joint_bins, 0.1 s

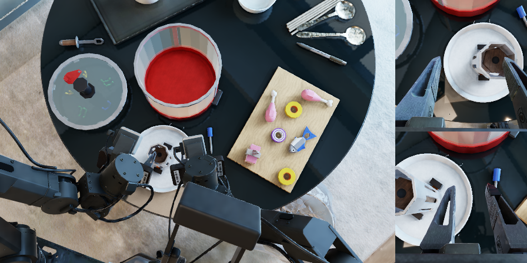R joints 64 114 -64 -28 -38 -1, 323 60 124, 60 38 -70, 52 -86 -2, 30. L joints -56 78 -28 -20 48 -22, 278 172 163, 65 -5 -76, -7 -100 1, 64. Camera 239 19 960, 15 6 -99, 34 -94 0

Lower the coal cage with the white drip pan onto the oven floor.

122 131 121 138 131 132 76 119 137 127 127 136 120 165
